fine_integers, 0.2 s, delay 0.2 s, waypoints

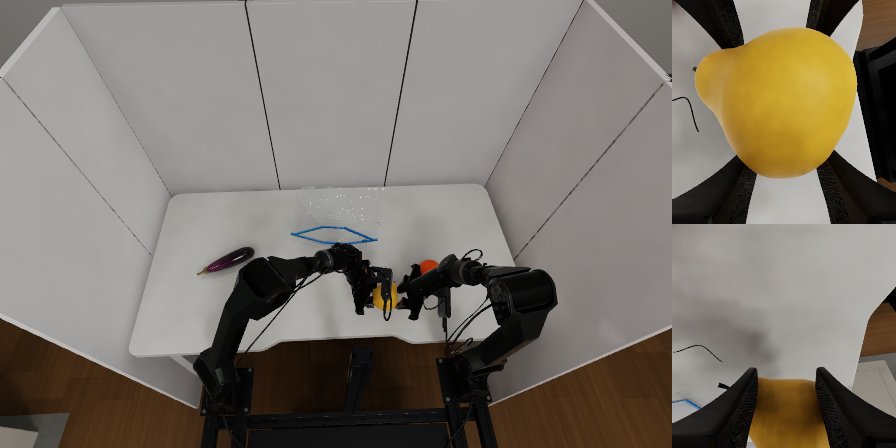R 214 -171 68, 9 46 -89, -98 22 2, 44. L 223 -87 64, -10 -37 -92, -98 21 2, 44. Camera -197 43 1056, 57 -3 -82, -5 -100 1
21408,-17100,6757,-17087,21441,4389,4434,22316,-8730,6412,17647,-21809,3239,4390

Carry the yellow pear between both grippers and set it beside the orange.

21180,-23581,7352,-18867,20241,4686,4372,20739,-16931,7217,18975,-20409,4060,4416
